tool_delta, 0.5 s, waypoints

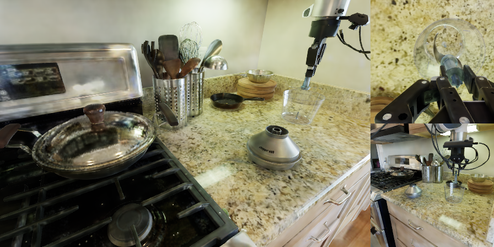R 440 139 650, 0 100 0, -70 0 -72, 27. Camera 323, 0 46 89, 100 1 0

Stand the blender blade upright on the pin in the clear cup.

R501503576500500500473
